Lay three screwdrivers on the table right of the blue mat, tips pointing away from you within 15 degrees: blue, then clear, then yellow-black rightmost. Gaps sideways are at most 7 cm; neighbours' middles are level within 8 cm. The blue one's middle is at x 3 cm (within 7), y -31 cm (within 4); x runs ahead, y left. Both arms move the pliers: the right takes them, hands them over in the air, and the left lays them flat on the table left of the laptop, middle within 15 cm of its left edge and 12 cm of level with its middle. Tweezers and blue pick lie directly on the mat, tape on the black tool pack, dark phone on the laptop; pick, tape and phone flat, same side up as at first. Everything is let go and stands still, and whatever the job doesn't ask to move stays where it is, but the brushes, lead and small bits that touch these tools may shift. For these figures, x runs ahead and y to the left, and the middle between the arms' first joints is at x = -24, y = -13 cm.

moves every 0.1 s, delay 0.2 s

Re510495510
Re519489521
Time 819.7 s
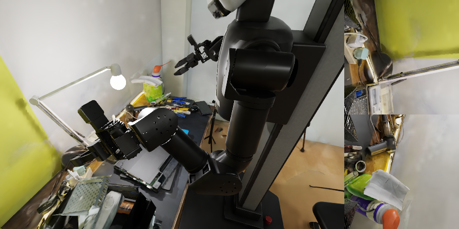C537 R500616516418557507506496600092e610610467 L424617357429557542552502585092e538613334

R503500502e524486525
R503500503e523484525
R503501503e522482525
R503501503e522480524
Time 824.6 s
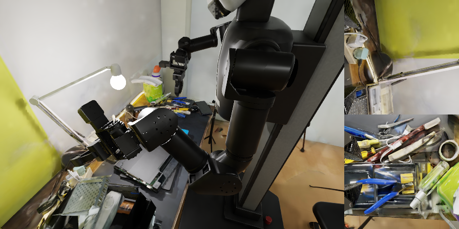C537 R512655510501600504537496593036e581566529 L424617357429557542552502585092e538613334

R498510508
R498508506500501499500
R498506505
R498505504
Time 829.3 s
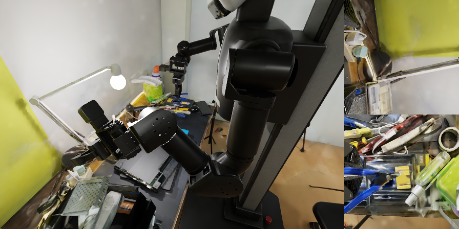C537 R512662513502600505538494592012e580569528 L424617359430557543552501585092e538612331

L500499494e502486465
L500500494e502484466
L499500493e502482466
L499501493e502481467
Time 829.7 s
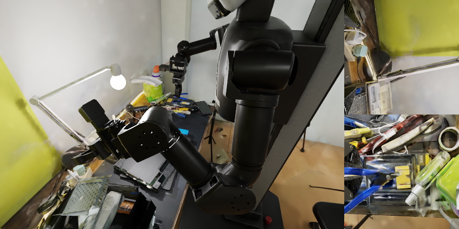C537 R512662513502600505538494592012e580569528 L425617359429557543553501585092e538606315

L499501493e501479469
L499502495
L500503495
hold
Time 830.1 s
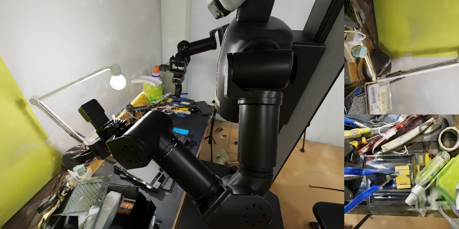C537 R511662513502600505538494592012e580569528 L424617358429557542552502585092e539600305

hold
hold
hold
R496495491500506500490 L511504508499503500460
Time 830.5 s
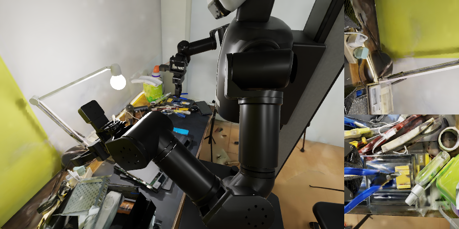C537 R511662513502600505538494592012e580569528 L425617358429557542552502585092e540599304

R492489482500512500490 L523508517498505500460
R493489480499510500490 L525509518498506500460
R493491478499510500490 L526510519499506500465
R491492476500513500490 L528512521498506499480
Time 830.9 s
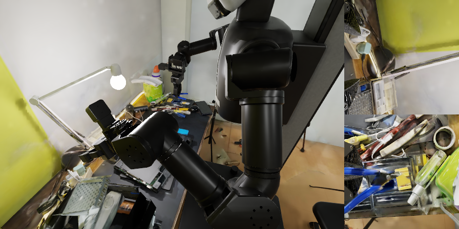C537 R510659510503600506548494588012e580569528 L430619361431558544556504583063e542599303

R492493476499510500490 L526511520498506499489
R492496476499510500490e494502499 L526510519498506500500e514494492
R490498475500513500490e491502498 L528511521498507500500
R492498476500510500490 L527511519499506499500
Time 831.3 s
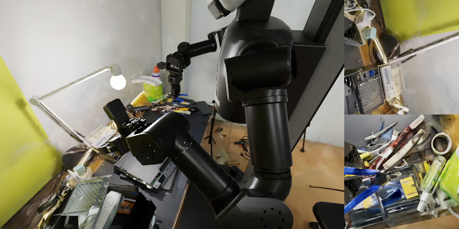C537 R506656502504600505562494578012e579571527 L439622368434559547562506579037e548598301

R492499474499510500490 L526511519499506499500
R490500473499512500490 L528511521498507499500
R492501474499510500490 L527510519498506499500
R491501475500510500490e486504495 L526509519498506500500
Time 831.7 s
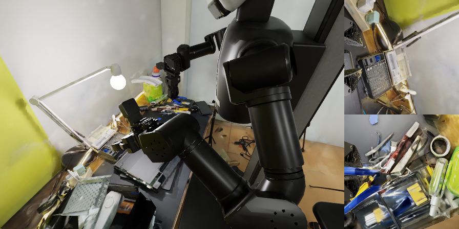C537 R502655493505600504576494565012e576574525 L449626375439560551568507573037e554596298

R490501474500512500490e483503495 L529510521498507500500
R491499475500509501490 L527510520499506499500
R491500476500510501490 L527510519499506499500
R490500474500513500490 L529511521498507500500
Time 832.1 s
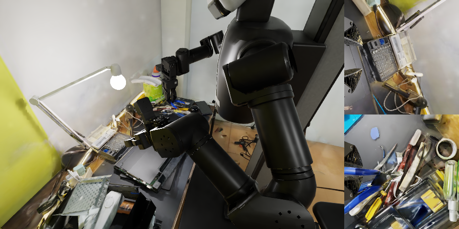C537 R498655483505600503587494549012e569577522 L461631383444562555574509566037e557594296

R492500474499510500490e478499494 L527510520498506499500
R491499475500509500490 L528510520499506499500
R489500474500512500490 L529510521498507500500e497492492
R490500475500510500490 L528510519498506499500e495492492
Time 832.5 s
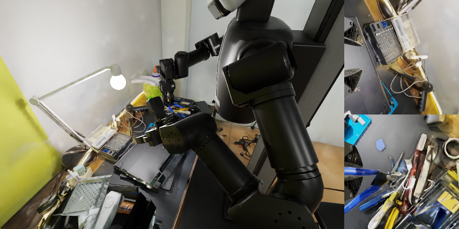C537 R495655474506600502594494532012e562579519 L470634390448563558579511560037e558591294

R491500477500510500490 L527510520499507499500
R490500475500512500490 L527510523499507500500
R491500477500510500490 L525509521499506499500
R491500477501510500490 L524508524499507499500
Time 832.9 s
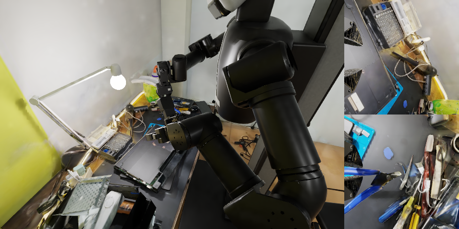C537 R491655464506600501599494514012e552579513 L480638398453565560584512553037e556590293

R490500475501512500490e471497480 L522509527498507500500
R491499476500509500490 L520509525498506500500
R489499478500510501490 L518509528499506499500
R490500478500512500490 L515510529499506499500
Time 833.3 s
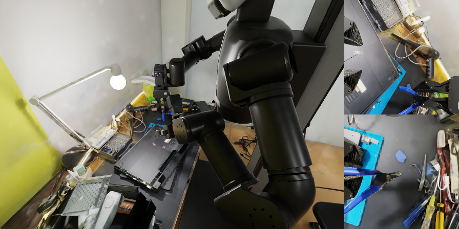C537 R487654455506600500600494498012e542580506 L489642407458566562588513545037e552593296

R491500477500510500490e476495478 L513508528499506500500
R494500487501505500490e483491488 L508504517499504500500
R494499491501504501490 L507504514499503500500
R494500490501505501490 L506504514499503500500
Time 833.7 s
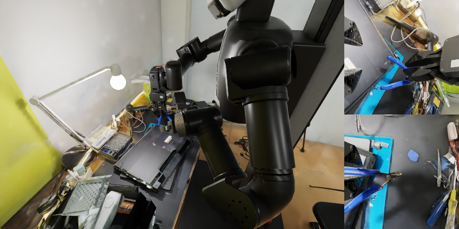C537 R484655448506600499599493484012e536580500 L493645415463567564591514539037e547598301

R495500488500505500490 L507504514
R496500490500504500490e488492491 L505503511500502500500
R496500493500503501490e489490494 L504504509e491503505
R495498495501502501490 L503503508499502500500e490502505
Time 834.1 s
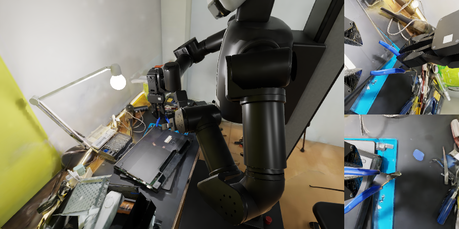C537 R483655444507600498597493476012e531578495 L496646421465568564592514536037e544601305

R497499495 L502502506
R498500495500501500490 L503502506
R498500495500502500490 L503502506500501500500
R498500495500502500490 L503502506
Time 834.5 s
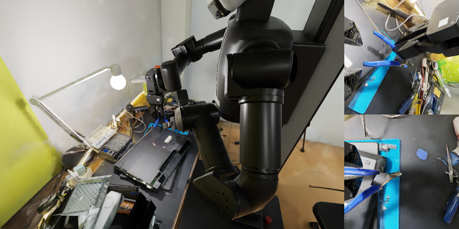C537 R481654443506600499596494474012e529577493 L497647423466568564593514534037e542602307

R498500495 L502502504500501500500
R499500497 L501501502
R499500498
hold
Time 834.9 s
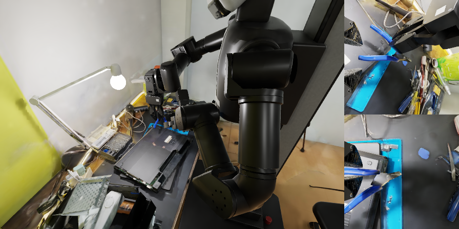C537 R481654442506600498596494472012e528577492 L497648424467568565593514533037e542602308

hold
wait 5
L498506506
L496511511
L496511513500500499500
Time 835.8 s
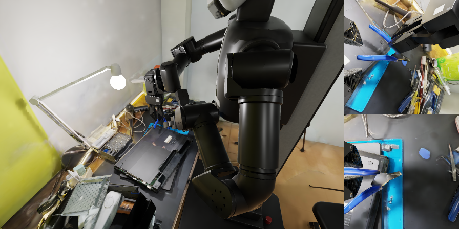C537 R481654441506600498596494472012e528577492 L497648425467568565593514533037e541603308

L497509510
L497505507
L497504506
L497504506
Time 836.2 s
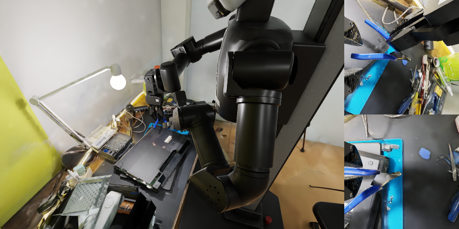C537 R481654441506600498596494472012e528577492 L496653429467569564593514533037e540605312

L497504506
L498504505
L498504506
L498503504
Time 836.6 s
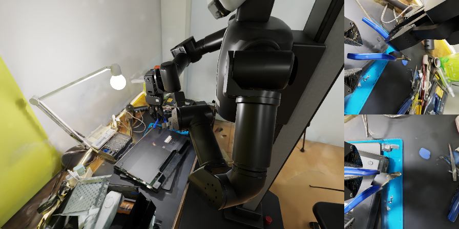C537 R481654441506600498596494472012e528577492 L495654431467569565593514533037e539606314

L499501503
hold
hold
hold
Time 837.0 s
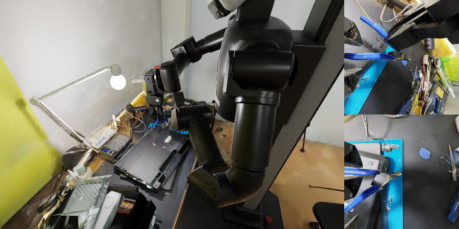C537 R481654441506600498596494472012e528577492 L494655432467569564593513533037e539606315

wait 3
L500500500500500500463
L500500500500500500463
L500500500500500500473
L501500500500500500488
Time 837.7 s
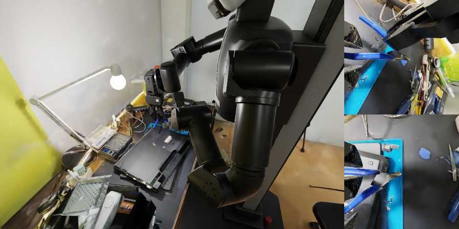C537 R481655441506600498596494472012e528577492 L494655432467569565593514533020e539606315

L501500500500500500488
L501500500500500500488
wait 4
R500500500500501500522
R500500500500501500522
R500500500500500500519
R500500500500500500508
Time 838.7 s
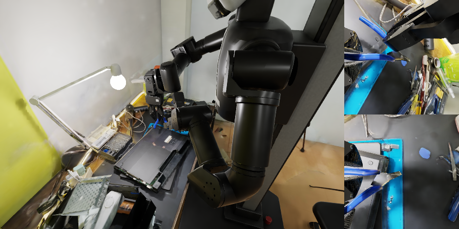C537 R481654441506600498596494471020e528577492 L494655432467569565593514533012e539606315

hold
hold
hold
hold
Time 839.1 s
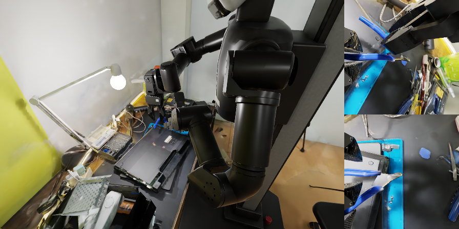C537 R481654441506600498596494471033e528576492 L494655432467569565593514533012e539606314

R500491502 L499499499
R500482504 L500498498
R502482513 L497499483500493500490
R505488521 L494501468499487500490
R507492522 L495503465499487499490
R503497524502499500500 L499502466500487499490
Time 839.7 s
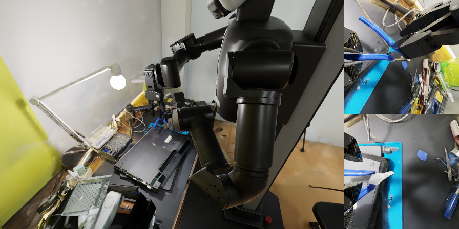C537 R481649444505600498596494471033e528573495 L493655428463569562591514539012e542605313

R500502528504498500500 L501502463500486500490
R500504528504499499500 L505503465500487500490
R497506527505498499500 L506503465500487500490
R495508529506498499500 L507503463500486499490
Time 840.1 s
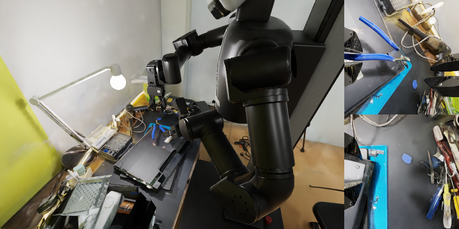C537 R482648453505600501596495473033e531571501 L492655414452569554582514555012e555602306

R495508528506498500500 L508503465499487499490
R494508528506498500500 L508503465499487500490
R494509529506498499500 L508502464500486500490
R494508529506498499500 L508503465500487499490
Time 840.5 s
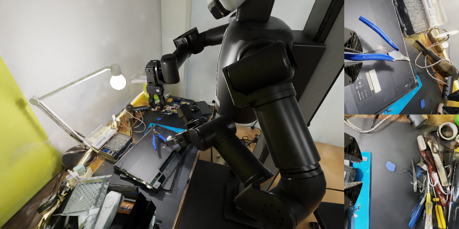C537 R480651464506599509597496476033e532568504 L495655399441568543568514571012e570594300

R494508529506498500500 L508503465500487499490
R494508529507498500500 L508502463500486500490
R495508528506498499500e499492503 L508503464499487500490
R494508528506497499500 L508504464499487499490
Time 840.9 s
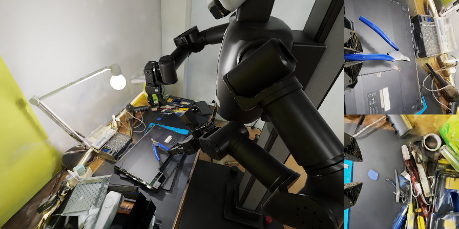C537 R477654475506598518598498479033e532567506 L497656385434568531553514583012e582586297

R494507530507498500500 L508504462499486499490
R495508528506498500500 L509505464499486499490
R495509528506498499500 L509505464499486499490
R494508530506498499500 L509504462500486499490
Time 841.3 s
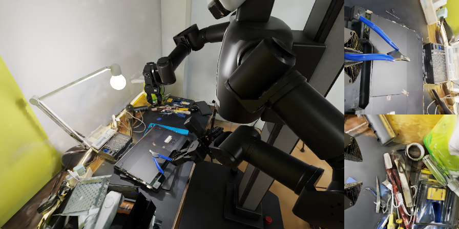C537 R474657484505597525599499483033e532565507 L499656373430568520539514591012e590578297

R495508528506498499500 L509504464499487500490
R495508527506498500500 L509505463499487500490
R494508527506498500500 L509504464499487499490
R495507525505498499500 L508504465499488499490
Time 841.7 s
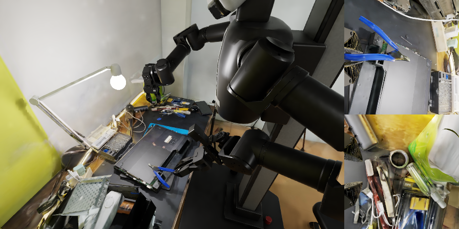C537 R471660496505594533599500487033e532565507 L502657358427568505519513597012e599570299

R497505517504499499500 L504502478499492500490
R497504513503499500500 L501505482499493500490
R496504511503498500500 L499506483500493500490
R497504513503499500500 L498506483500494500490
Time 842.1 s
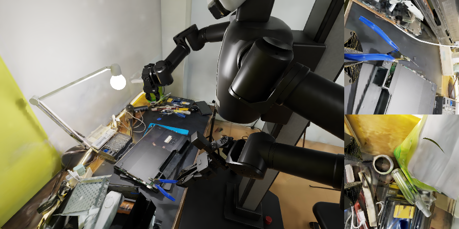C537 R469662503504592539599500489033e532565507 L504658348427568495506514599012e604567302

R498504510 L498504486499495500490
R499504508502499499500 L498504489499496500490
R499503506 L498503491500497500490
R499503505 L499503492500497500490
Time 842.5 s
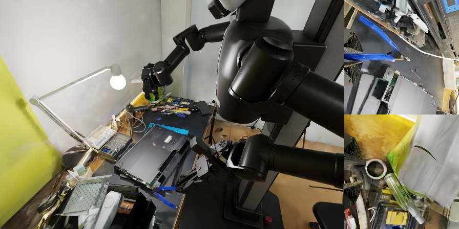C537 R468663507504591541600500490033e532566506 L504659343428569490499514599012e606567304

R499502505501500500500 L499502492
R500502505 L499503493500497500490e496502497
R500503504501499500500 L499503493499497500490e496502496
R500503505 L499503495
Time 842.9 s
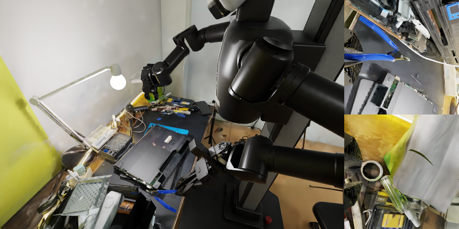C537 R467664509504590543600500491033e532566506 L503660340429569486494514599012e606568304

R502502503 L500502498
R502501502
R502501502
R502501502
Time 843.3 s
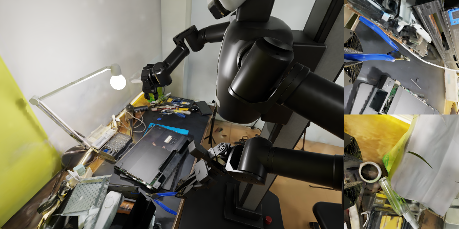C537 R467664509503590543600501492033e532566506 L503661339429569485493514599012e605568304

R502501502
R502501502
R502501502
R502501502
R501501501
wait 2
R500509505501500499527 L496514495
R500516509501500499527 L493525491
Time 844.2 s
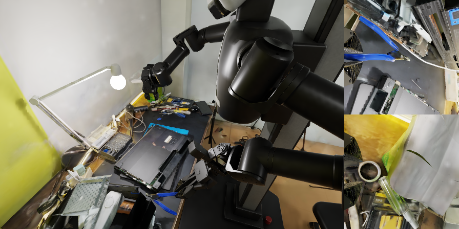C537 R467665510503590543600500491033e532566506 L503661339429569485493514599012e605569304

R502515507500500500521 L494523491
R502511505499500500508 L493518496
R501509504 L492517499
R500506504 L494513501
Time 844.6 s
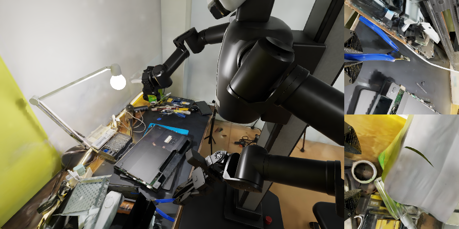C537 R467670512503590544600500492060e532569504 L500669336429568485494515599012e603573305

R500506502 L494508502
R499507502 L492506503
R500507501 L492506503
R500504500 L495504502
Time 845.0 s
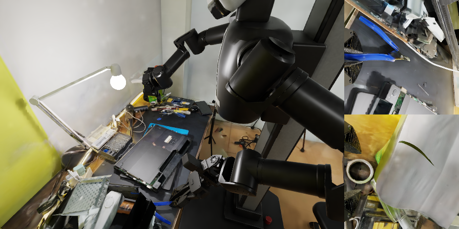C537 R468673515504590544600500492060e533570504 L497673336429568485493515599012e601578306

R499503499 L497503502
R499503499 L497503502e494504497
R500504500 L496503502e493504497
R499504500e503507498 L495502502
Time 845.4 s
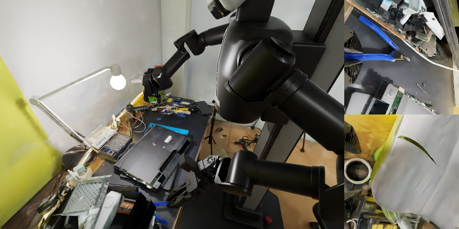C537 R468674515504590544600500492060e533571504 L495674336429568485493515599012e599580306

R499503500e503507498 L495502502
R500504500 L496502502
L498502501
hold
